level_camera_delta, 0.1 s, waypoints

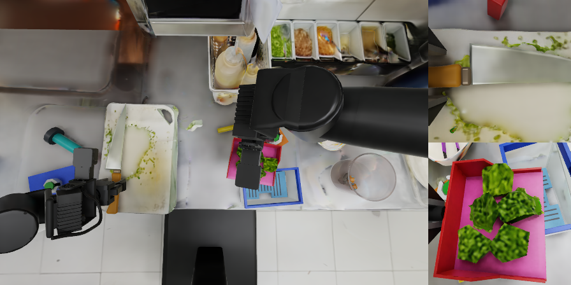R 122 537 99, 26 97 4, -96 25 16, 18. L -307 678 -37, 0 98 21, 100 0 -3, 49. Camera 707, 1 99 14, 100 -1 0

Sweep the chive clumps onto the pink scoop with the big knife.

R512496510502493499482 L499500500500500500501
